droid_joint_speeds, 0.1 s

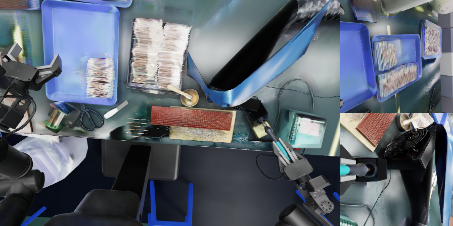R joints 47 -30 -55 -94 -20 2 74, 189 -562 132, 66 44 -62, 55 -83 0, 17. L joints -1 14 4 -141 28 83 8, 457 209 192, 79 -17 -59, -20 -98 2, 107. Camera 447 -154 797, -25 -2 -97, 7 -100 1

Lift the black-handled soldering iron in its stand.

[0.06, -0.04, 0.00, -0.16, 0.06, 0.15, -0.08, 1.00, 0.00, 0.00, 0.00, 0.00, 0.00, 0.00, 0.00, 0.00]
